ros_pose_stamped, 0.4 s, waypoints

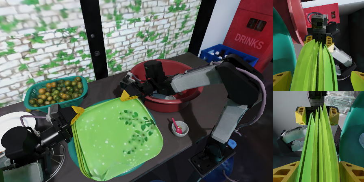R 284 -28 237, -15 99 -7, 18 -4 -98, 44. L 285 129 238, 22 -97 6, -14 3 99, 74. Camera -87 117 651, 65 -36 -67, -48 -88 0
right_pose: {position: {x: 0.2838, y: -0.0281, z: 0.2372}, orientation: {x: -0.722, y: -0.118, z: -0.010, w: 0.682}}
right_gripper: {position: 0.0444}
left_pose: {position: {x: 0.2845, y: 0.1287, z: 0.2376}, orientation: {x: 0.686, y: 0.034, z: 0.128, w: 0.716}}
left_gripper: {position: 0.0741}

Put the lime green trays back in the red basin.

right_pose: {position: {x: 0.2832, y: -0.0280, z: 0.2412}, orientation: {x: -0.718, y: -0.119, z: 0.002, w: 0.686}}
right_gripper: {position: 0.0000}
left_pose: {position: {x: 0.2850, y: 0.1304, z: 0.2380}, orientation: {x: 0.688, y: 0.021, z: 0.137, w: 0.713}}
left_gripper: {position: 0.0748}
